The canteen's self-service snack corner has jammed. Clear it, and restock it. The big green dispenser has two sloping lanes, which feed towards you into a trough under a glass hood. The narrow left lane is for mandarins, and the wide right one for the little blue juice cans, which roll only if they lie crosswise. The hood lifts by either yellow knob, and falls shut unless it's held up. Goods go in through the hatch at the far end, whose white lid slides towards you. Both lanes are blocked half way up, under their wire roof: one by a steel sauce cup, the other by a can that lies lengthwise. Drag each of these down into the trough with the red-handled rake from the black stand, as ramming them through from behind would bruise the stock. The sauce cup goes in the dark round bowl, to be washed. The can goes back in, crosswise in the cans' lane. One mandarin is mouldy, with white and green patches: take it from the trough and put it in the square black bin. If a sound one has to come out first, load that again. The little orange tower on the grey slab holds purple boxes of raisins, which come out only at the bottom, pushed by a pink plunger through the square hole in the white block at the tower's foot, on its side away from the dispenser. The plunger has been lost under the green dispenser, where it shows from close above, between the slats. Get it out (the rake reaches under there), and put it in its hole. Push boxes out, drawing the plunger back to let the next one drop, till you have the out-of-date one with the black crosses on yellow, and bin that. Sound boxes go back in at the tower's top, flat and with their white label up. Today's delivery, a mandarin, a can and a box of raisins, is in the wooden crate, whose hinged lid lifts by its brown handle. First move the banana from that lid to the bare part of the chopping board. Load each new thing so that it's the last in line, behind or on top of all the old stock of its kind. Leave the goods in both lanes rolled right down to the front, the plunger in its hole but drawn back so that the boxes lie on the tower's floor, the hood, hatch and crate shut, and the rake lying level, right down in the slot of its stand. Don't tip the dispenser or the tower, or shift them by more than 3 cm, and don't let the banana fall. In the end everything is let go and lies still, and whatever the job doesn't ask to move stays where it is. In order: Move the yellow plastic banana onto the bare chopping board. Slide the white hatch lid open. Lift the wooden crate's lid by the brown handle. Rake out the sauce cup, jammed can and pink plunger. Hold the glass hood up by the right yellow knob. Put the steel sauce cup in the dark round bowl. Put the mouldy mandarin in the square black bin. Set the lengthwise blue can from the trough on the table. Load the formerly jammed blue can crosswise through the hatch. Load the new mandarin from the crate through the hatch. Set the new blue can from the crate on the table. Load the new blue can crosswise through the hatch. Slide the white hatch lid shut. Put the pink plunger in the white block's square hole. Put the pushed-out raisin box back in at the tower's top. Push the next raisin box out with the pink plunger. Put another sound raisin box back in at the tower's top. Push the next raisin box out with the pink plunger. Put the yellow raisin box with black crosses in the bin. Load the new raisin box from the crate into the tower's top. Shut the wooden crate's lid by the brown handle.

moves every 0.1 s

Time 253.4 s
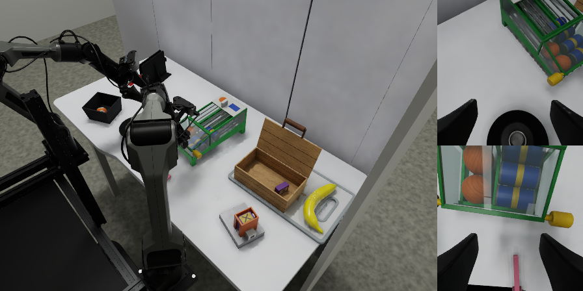C547 R467679424515596521578502437064 L435663469564577508514499401080

R479515473491497509500
R475518467490497510500
R481514476492498508500
R480513475492498508500
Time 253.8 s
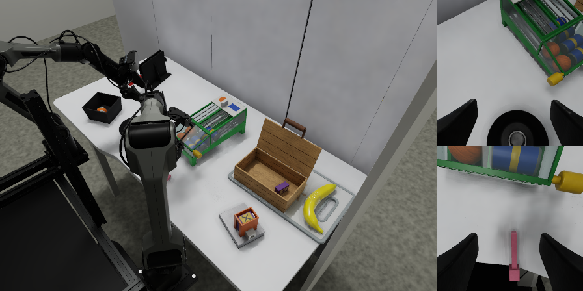C547 R462683415507599512579502439064 L435663469564577508514499401080

R479515472491498509500
R476518467489498510500
R481513476492499507500
R482512478492499507500
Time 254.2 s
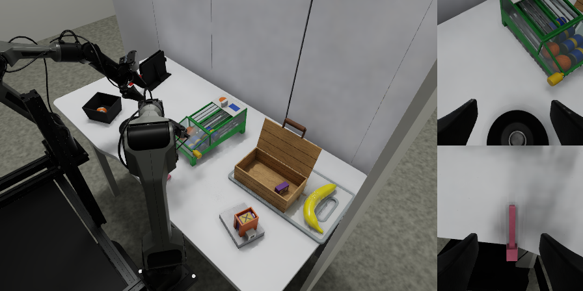C547 R456688407500600503580502440064 L435663469564577508514499401080

R484511478492499507500
R484512477492499507500
R485511479492499506500
R487509483493499505500
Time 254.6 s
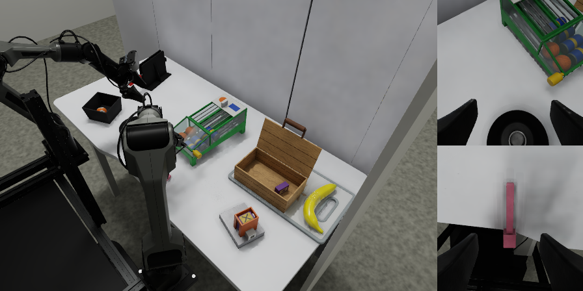C547 R453691400495600495580501440064 L435663469564577508514499401080

R489507488495500504500
R491507489495500504500
R492507489495500503500
R493507490495500503500
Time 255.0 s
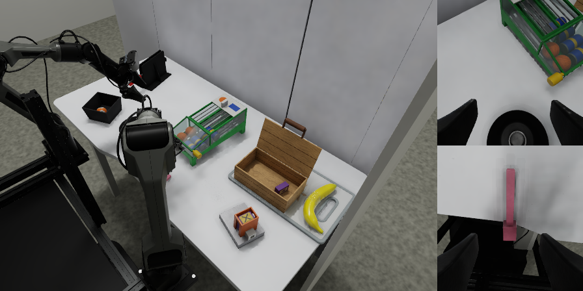C547 R450692397492599492580502440064 L435663469564577508514499401080

R493507490495500503500
R493507490495500503500
R493507490495500503500
R494507492496500502500
